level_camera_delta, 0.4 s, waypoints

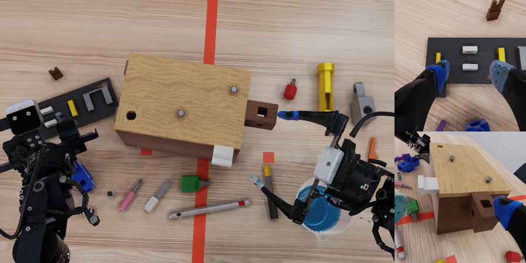R 102 673 146, -88 14 45, 42 -15 89, 95. L -259 772 207, -28 64 72, 93 1 36, 46. Camera 819, 0 97 24, 100 0 0

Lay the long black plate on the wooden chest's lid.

L498503505500499500493
